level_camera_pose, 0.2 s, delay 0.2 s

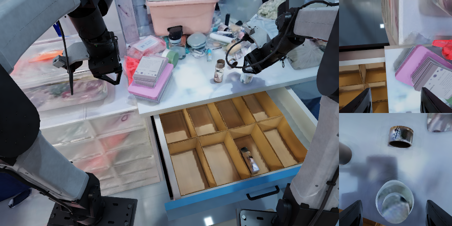R 259 491 555, -24 87 42, 82 -4 57, 62. L -164 374 409, 2 99 15, -23 -14 96, 48. Camera 567, -4 80 59, 100 5 0
R565623389476587542582496557062 L459593352502599515477486596048

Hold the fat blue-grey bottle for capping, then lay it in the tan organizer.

R565622390472583548582495557070
